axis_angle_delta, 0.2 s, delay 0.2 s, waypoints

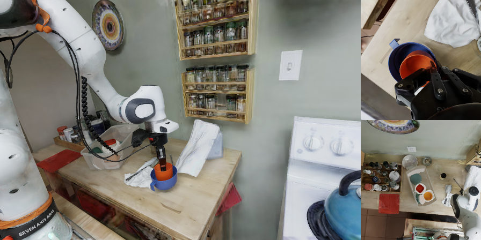R 392 -170 65, -8 -8 -99, 71 69 -12, 8. Camera -77 -593 508, 78 52 -35, 52 -85 -10

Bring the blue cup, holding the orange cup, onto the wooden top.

position: -0.2 -1.5 -0.5; rotation: -0.31 -0.22 0.92 0.7; gripper: 0.0
